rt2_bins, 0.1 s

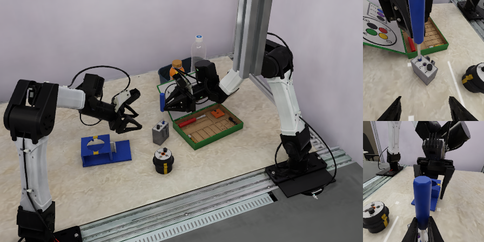R 309 -61 136, -17 98 -7, 98 18 3, 15. L 307 46 108, -8 -84 -54, -100 10 0, 60. Camera -643 245 909, 72 -27 -64, -36 -93 -1

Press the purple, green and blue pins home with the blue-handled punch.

0 128 128 129 128 128 128 255 128 128 128 128 128 128 93
